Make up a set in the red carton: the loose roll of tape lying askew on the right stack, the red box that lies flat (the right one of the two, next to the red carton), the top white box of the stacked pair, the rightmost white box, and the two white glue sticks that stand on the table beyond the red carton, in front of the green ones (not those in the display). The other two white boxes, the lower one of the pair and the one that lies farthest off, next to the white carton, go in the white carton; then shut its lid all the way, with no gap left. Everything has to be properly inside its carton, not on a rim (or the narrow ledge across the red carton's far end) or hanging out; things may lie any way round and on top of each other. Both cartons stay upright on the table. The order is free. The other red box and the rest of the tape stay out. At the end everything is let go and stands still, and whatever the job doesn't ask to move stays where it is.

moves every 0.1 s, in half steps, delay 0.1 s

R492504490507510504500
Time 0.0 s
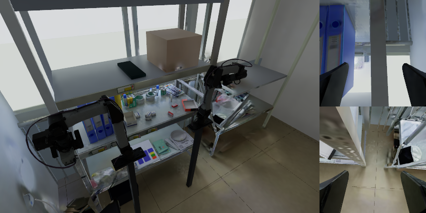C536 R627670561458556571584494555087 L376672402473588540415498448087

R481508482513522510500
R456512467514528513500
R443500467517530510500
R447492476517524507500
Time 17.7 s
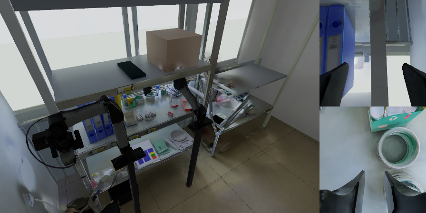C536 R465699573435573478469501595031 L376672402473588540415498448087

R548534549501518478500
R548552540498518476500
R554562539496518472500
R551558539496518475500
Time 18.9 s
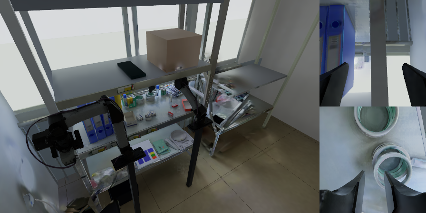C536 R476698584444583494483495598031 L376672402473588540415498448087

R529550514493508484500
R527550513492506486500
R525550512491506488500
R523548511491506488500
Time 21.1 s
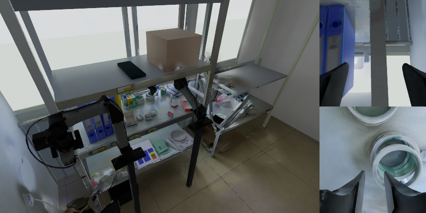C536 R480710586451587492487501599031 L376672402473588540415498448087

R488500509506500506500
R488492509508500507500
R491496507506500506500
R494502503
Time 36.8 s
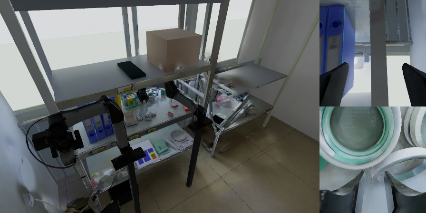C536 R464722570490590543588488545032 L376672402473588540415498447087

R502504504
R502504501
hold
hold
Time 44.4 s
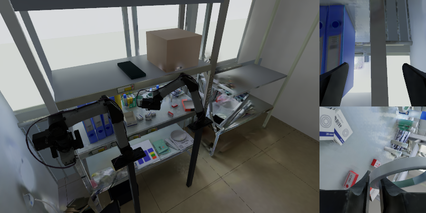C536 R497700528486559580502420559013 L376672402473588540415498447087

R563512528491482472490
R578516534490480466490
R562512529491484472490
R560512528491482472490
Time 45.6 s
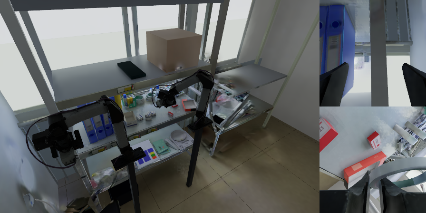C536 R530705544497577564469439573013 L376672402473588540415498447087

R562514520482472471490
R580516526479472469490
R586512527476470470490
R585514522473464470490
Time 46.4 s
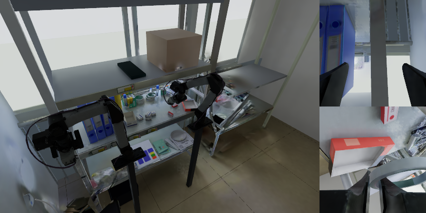C536 R552705554500587549450457575013 L376672402473588540415498447087

R587524509473484482490
R570520504477484484490
R559528495473482487490
R551534493470484487490
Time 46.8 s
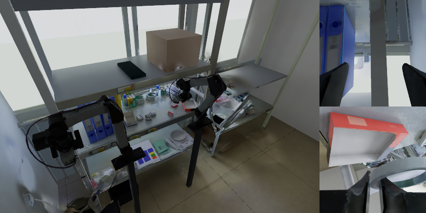C536 R564706558504590542448466578013 L376672402473588540415498447087

R552536494469488489490
R542536492471488490490
R529534489475486492490
R519530491475486495490
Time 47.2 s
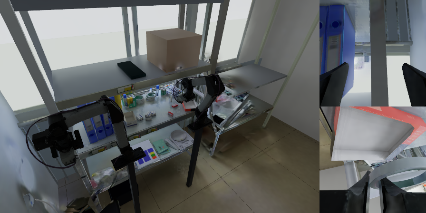C536 R573709560507594534448474581013 L376672402473588540415498447087

R515528490477488496490
R513528489477488496490
R510524492480490498490
R509520493480490498490
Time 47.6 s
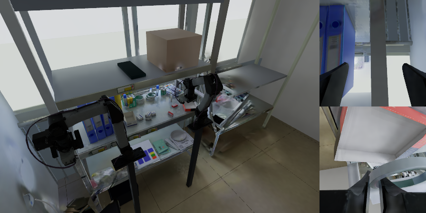C536 R576712560507596528447480582013 L376672402473588540415498447087

R509520493480490498490
R506516494483490497490
R500510496487490499490
R496506495489490498490
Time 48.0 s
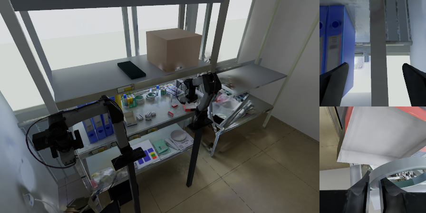C536 R579714560508597523446484583013 L376672402473588540415498447087

R496504495489492498490
R496504495491492499490
R496504495491494499490
R497504494491494499490
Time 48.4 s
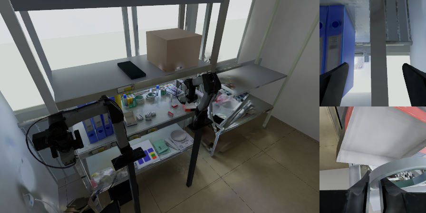C536 R578714560507597522445485582013 L376672402473588540415498447087

R500504493494496499490
R500502496
R500502496
hold
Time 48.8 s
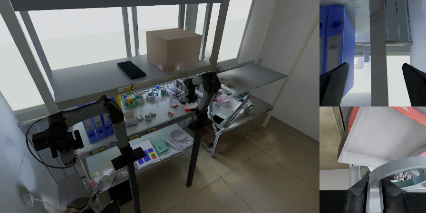C536 R578715559507598519443488581013 L376672402473588540415498447087

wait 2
R499514506503500502490
R496526514506500501490
R497540510
R500550504503502502490
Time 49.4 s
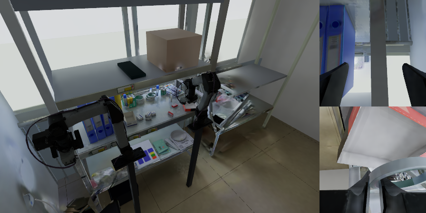C536 R578716560507598520443488581013 L376672402473588540415498447087

R500542500
R500536500502502501490
R502532501
R502532497
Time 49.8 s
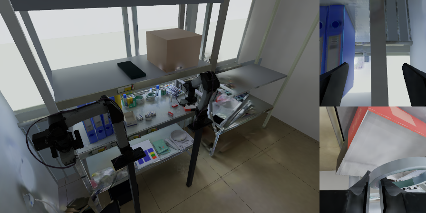C536 R578721559507598519443488581013 L376672402473588540415498447087

R503532495500500500490
R503530495
R502530497
R503530495
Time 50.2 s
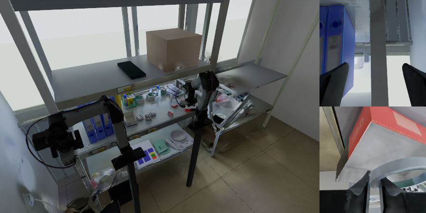C536 R578724559507598518443489581013 L376672402473588540415498447087

R503526495
R502522497
R502516497
R502514497
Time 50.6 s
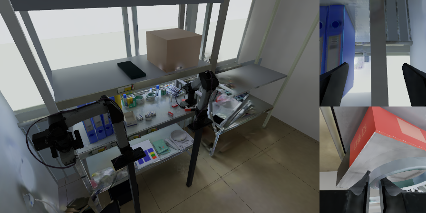C536 R578726559507598518443489581013 L376672402473588540415498447087

R503514495
R503514495
R502510497
R501506498
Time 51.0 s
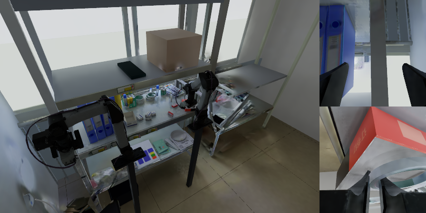C536 R578727559507598519443489581013 L376672402473588540415498447087

hold
hold
hold
R500502500500502500514
R500502500500502500511
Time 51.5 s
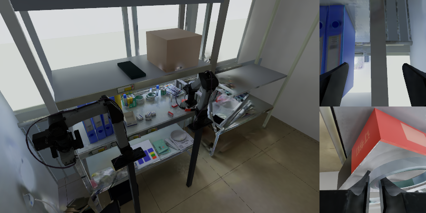C536 R578727558507598519443489581013 L376672402473588540415498447087

R500502500500502500509
R504502493
R504502493
R502502492
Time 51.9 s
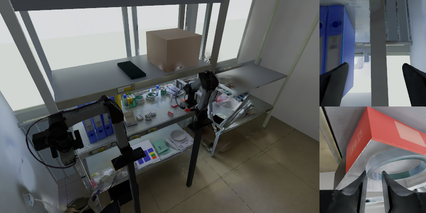C536 R578727560506598521443487581024 L376672402473588540415498447087

R505484484502504501500
R511466474505506503500
R505442459509520508500
R499422455512532514500
R465412465514536527500
R434406475515536534500
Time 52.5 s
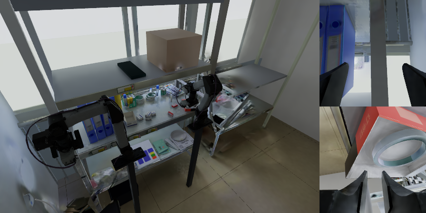C536 R579720555504596526451479585023 L376672402473588540415498447087

R410424480510536543510
R403442480508540549510
R435466480504532537507
R436480483503532539509
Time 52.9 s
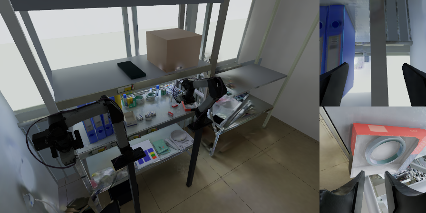C536 R567712551492595530468469589033 L376672402473588540415498447087

R429484491506534545508
R417490495507534551512
R414496505510534554508
R416498516512536555512
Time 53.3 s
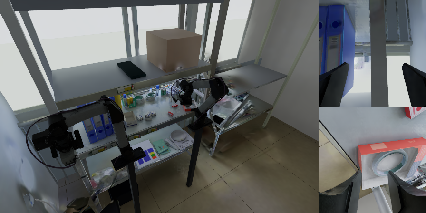C536 R559713547482593531486467593046 L376672402473588540415498447087

R418494526513538556508
R420486537513540556512
R423482545512540555508
R425478549508540553511
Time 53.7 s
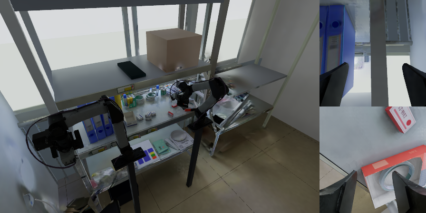C536 R552717548470588537511465593060 L376672402473588540415498447087

R428478551506542552507
R431472550505542551508
R433468551504542553500
R435464552504542553500
